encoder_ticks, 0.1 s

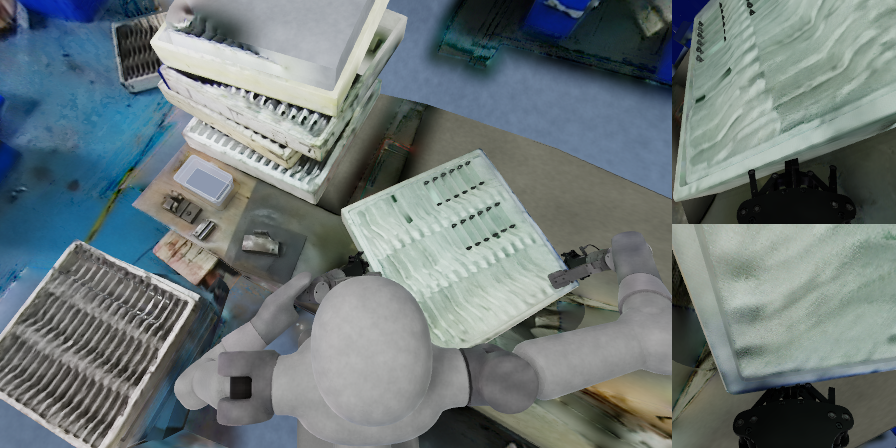R joints -73 103 20 -55 -11 -44 20, 301 -655 68, 15 5 -99, 89 43 16, 0. L joints -4 32 51 -111 20 26 -25, 331 -33 65, 45 -64 -62, -87 -16 -47, 0. Camera 11 49 1256, 36 1 -93, -3 -100 -2
1221,3225,2274,1417,1919,1543,2274,0,2000,2417,2627,787,2275,2347,1762,0

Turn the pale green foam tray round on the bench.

1305,3138,2271,1363,1891,1550,2330,0,1949,2381,2626,834,2318,2319,1718,0
